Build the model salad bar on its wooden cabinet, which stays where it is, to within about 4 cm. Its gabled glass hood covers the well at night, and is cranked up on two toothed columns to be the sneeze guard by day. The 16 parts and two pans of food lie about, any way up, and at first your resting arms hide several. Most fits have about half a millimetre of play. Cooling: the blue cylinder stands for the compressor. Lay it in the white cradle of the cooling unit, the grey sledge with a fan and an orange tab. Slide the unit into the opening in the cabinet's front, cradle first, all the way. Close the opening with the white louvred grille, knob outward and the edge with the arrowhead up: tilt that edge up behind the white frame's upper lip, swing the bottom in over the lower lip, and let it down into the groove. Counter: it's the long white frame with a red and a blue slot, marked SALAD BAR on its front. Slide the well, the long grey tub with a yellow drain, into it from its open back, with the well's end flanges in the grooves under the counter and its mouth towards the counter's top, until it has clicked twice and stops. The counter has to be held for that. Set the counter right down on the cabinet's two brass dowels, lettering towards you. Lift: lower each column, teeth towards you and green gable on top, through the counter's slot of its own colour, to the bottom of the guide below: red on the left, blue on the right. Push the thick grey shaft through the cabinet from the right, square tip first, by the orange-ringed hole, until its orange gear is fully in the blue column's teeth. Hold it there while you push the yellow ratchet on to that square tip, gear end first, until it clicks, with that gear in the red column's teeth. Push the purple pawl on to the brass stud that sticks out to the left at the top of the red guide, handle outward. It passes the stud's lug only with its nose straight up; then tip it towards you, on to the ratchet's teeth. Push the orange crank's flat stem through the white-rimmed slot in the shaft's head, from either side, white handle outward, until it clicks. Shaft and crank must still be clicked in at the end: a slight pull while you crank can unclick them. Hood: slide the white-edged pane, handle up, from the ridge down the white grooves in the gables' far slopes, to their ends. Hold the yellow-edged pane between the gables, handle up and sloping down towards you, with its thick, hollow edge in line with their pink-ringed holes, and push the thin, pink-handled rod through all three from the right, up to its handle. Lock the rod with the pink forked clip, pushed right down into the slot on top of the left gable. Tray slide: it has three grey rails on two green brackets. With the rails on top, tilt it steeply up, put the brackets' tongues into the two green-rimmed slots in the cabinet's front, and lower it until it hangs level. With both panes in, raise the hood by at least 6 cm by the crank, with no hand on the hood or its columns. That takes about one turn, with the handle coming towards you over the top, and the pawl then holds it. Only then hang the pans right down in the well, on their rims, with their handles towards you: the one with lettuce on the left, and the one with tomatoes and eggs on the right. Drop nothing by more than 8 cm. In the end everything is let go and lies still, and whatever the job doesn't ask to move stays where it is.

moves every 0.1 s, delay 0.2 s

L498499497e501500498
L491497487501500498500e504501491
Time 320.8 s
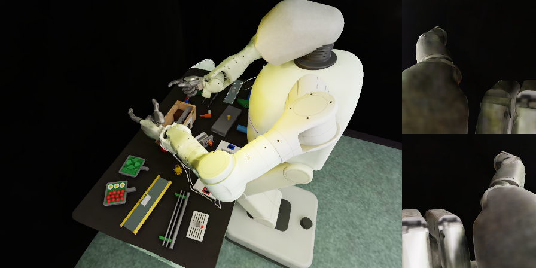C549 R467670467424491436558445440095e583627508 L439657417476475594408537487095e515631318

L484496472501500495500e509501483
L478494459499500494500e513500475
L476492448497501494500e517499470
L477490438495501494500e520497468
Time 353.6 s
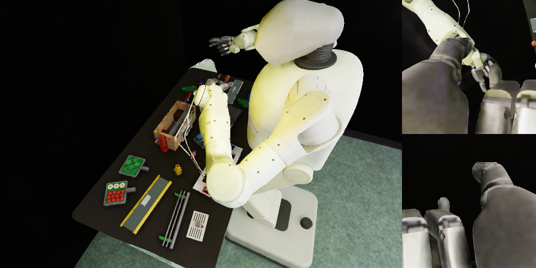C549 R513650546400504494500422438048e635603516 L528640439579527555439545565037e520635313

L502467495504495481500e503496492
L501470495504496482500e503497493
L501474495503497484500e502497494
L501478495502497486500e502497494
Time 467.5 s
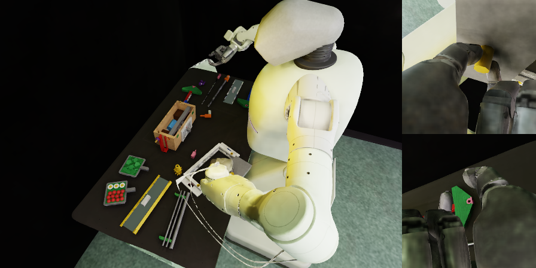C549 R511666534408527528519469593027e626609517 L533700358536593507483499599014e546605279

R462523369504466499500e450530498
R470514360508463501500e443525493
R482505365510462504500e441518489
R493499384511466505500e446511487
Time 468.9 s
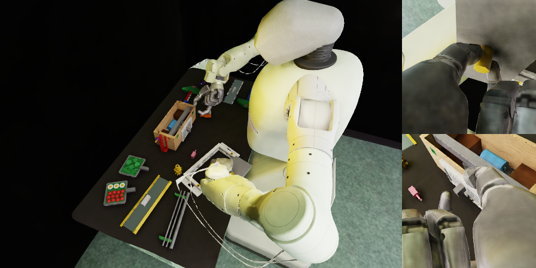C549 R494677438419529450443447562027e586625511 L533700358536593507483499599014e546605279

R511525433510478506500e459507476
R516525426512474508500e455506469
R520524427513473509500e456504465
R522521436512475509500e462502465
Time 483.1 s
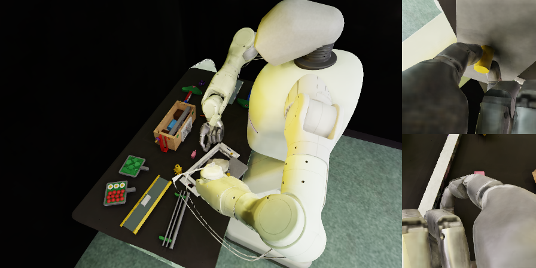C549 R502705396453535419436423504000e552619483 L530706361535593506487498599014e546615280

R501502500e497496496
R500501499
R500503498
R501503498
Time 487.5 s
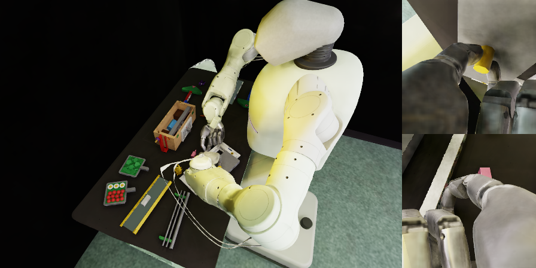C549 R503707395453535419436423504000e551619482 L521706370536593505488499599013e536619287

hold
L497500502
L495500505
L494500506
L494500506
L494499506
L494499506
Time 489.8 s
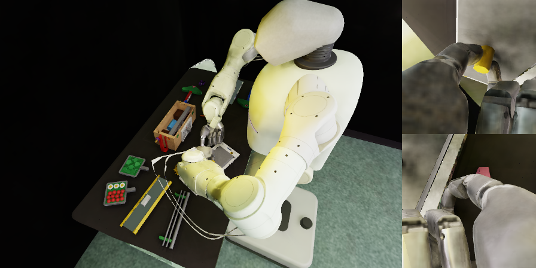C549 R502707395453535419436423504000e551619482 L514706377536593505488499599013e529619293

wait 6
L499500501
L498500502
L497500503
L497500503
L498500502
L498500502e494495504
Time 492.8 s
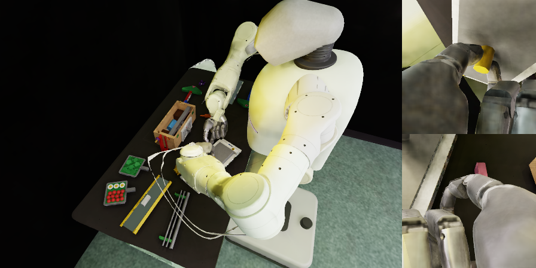C549 R506701400453535419436423504000e554614489 L514697376541591505481503598013e529613291

Re497494497 L505492490496493493490
L505491490496493493490
L504493493497495495490
L503493493497495495490
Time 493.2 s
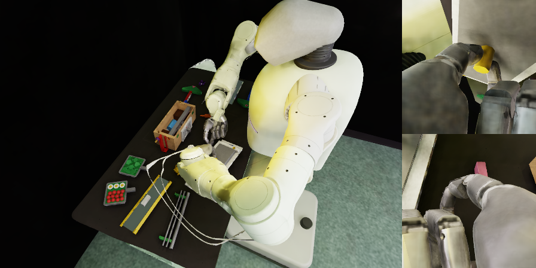C549 R506702401453535419436423504000e553613488 L517694372550586504471512595013e533612288

L504491492497495493490
L504490491497494493490
L504490491497494494490
L504490491497495494490
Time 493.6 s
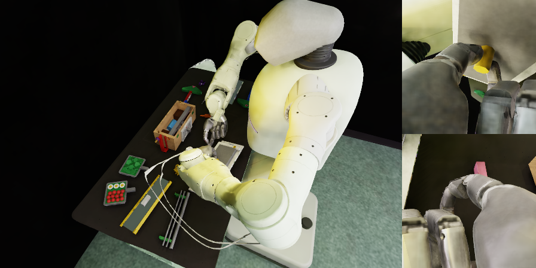C549 R506702401453535419436423504000e553613488 L518691369557582505465519592013e536610286

L504489491497495493490
L504489491498495493490
L503489491498494494490
L502493494498496496490
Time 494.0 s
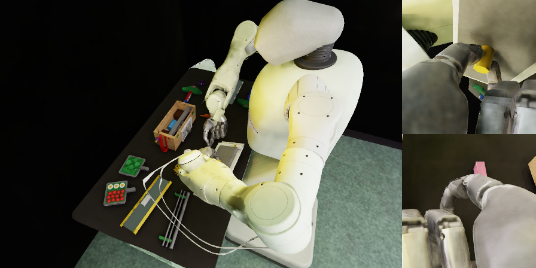C549 R506702401453535419436423504000e553613488 L520687365564576506460527588013e539608283

L502493494498497496490
L503489493498496494490
Re497495497 L503488492499495493490
Re497495497 L504488492499495493490
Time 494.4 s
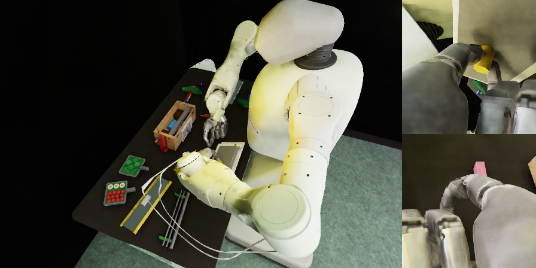C549 R506702401453535419436423504000e553613488 L521683362569572508457532584013e543607281

L503492495499496495490
L502491497499497495490
L503488496499496494490
L503486496500495493490
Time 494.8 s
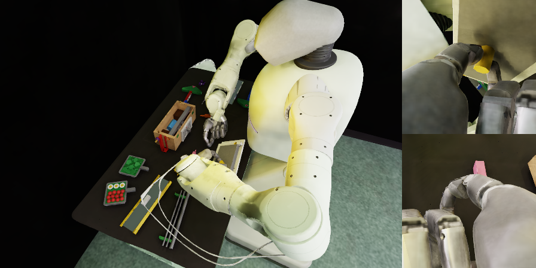C549 R506702401453535419436423504000e553612487 L522679360575566512454538581013e546606279

L503486496500495493490
L502491498500497496490
L502491500500498496490
L502487501501497494490
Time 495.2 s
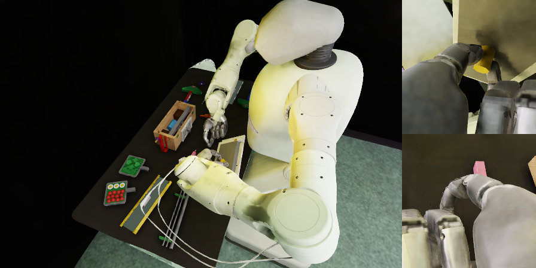C549 R506702401453535419436423504000e553612487 L523674358579559516453542577013e549605278

L502486501501496494490
L503486501501496494490
L503488501501498495490
L502488502501498495490
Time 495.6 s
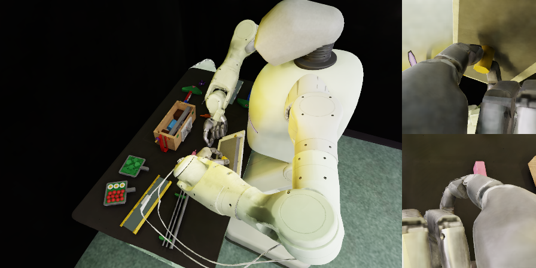C549 R506702401453535419436423504000e553612487 L523669358583552521452545575013e550604278

L502487503501497494490
L502486503502497493490
Re498495497 L502486504502497493490
Re497495497 L502486504502497494490
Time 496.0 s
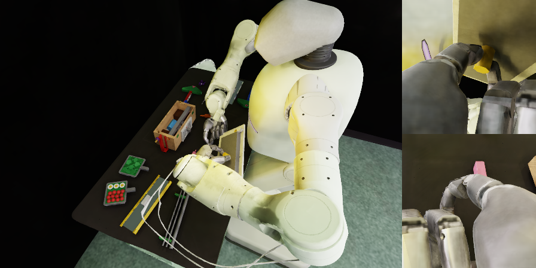C549 R506702401453535419436423504000e553612487 L524664359586545525453548574013e552604277

L502491502501498496490
L501491502501498495490
L501487504502498494490
L500486505502498493490
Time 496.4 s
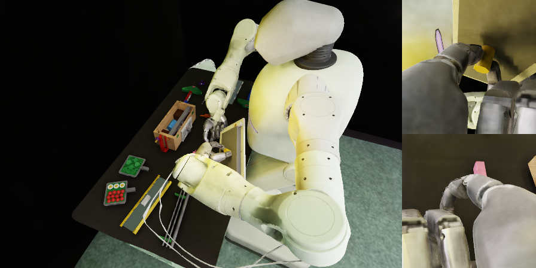C549 R506702401453535419436423504000e552611486 L525659361588538529454550573013e552604277

L500486505502497493490
L501488505502497494490
L500488505503498493490
L499487506503498492490
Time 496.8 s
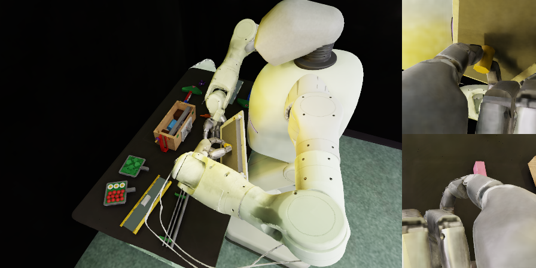C549 R506702401453535419436423504000e552611486 L525654363590528534456553573013e552604277

L498488506503498492490
L498488506503498493490
L499491505502498495490
L498491506502498494490
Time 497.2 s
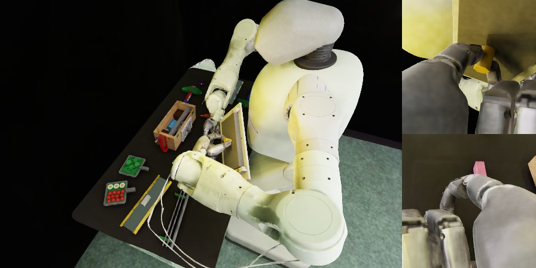C549 R506702401453535419436423504000e552611486 L524649365591517538459554574013e551604277

L496490508503498492490
L495490508503497492490
L495490508503497492490
L497493506502499495490
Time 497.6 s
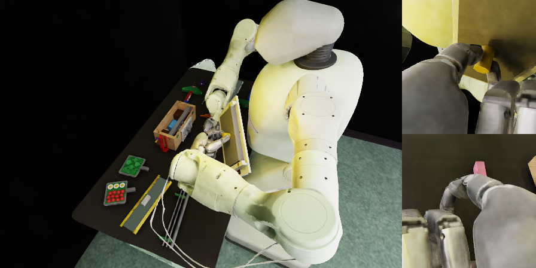C549 R506702401453535419436423504000e552611486 L522645368591507542462555574013e549604278

L497495507502499495490
L495493509503498493490
Re498496497 L494493510503498492490
Re498495497 L494493510503498492490
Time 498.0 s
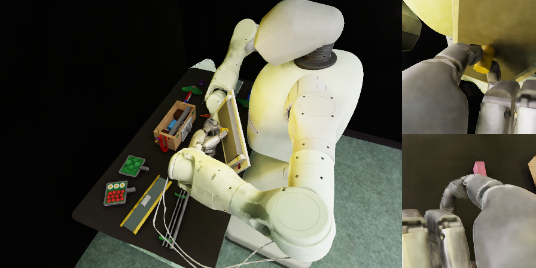C549 R506702401453535419436423504000e552610486 L520642371589497545464556575013e547605279

L496494508502499494490
L495495509502499494490
L494495511503499493490
L494495511503499494490
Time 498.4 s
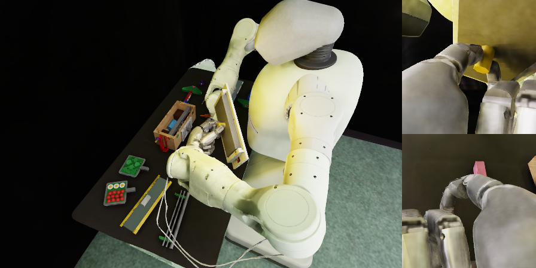C549 R506702401453535419436423504000e551609486 L518639375587487547468557576013e543606281

L494495511503499494490
L494495511503498493490
L494496512503499493490
L494497512502499494490
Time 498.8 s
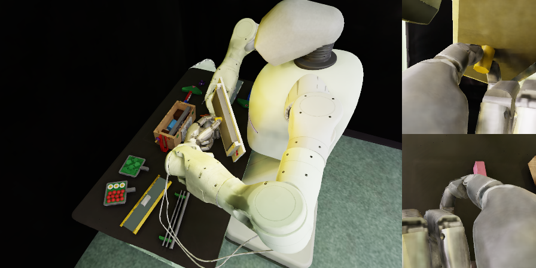C549 R506702401453535419436423504000e551609486 L515637380585477548472556578013e539607283

L495498512502499494490
L494497512502499494490
L494497512502500494490
L494497512503500494490
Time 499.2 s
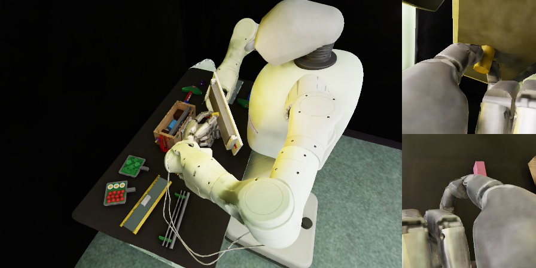C549 R506702401453535419436423504000e551609486 L512636385581468549475556579013e535609286

L495498513503499494490
L495498513502499494490
L495498512502500494490
L495498512502500494490
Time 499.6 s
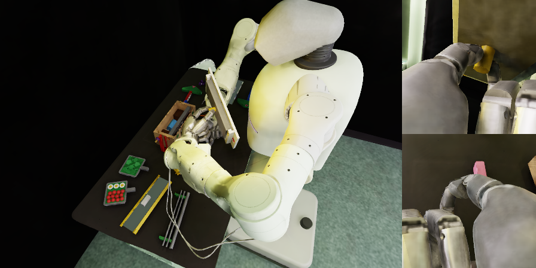C549 R506702401453535419436423504000e551609486 L509635391578459548479556580013e531610290

L497499508501500496490
L497499508501500496490
L495498511502499495490
L495498512502500494490
